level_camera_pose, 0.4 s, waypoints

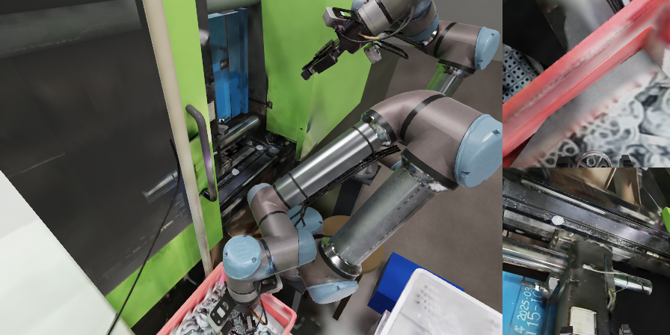R 154 261 722, -68 71 18, -25 0 -97, 38. L -16 760 279, 0 100 0, 24 0 -97, 39. Camera 780, 0 64 76, 100 0 0
R538565430432571518475500403038 L496690320500600500524500403039

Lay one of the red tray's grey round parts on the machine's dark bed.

L496693320500600500524500403039
